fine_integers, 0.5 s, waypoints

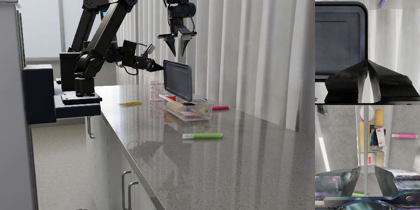R 406 -92 264, 9 0 -100, 100 -4 9, 30. L 402 93 190, 97 -5 -22, 6 100 2, 1. Camera -118 -1252 311, 34 92 -20, 94 -35 0
40558,-9228,26350,22140,21361,911,2957,40215,9266,19017,669,17961,-261,139

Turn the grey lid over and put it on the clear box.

40562,-9224,26334,22162,21353,902,3022,40584,9380,19858,417,17501,-270,0
